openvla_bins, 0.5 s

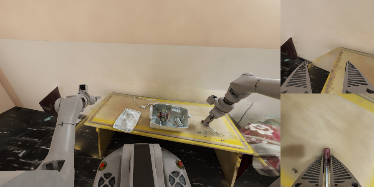R 478 214 820, -12 71 70, 92 -19 35, 19. L -369 34 858, -19 -3 98, 98 -10 19, 119. Base. Camera 607, 1 -87 -49

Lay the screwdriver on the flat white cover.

108 90 105 129 107 112 0 128 128 128 128 128 128 253 128 128 128
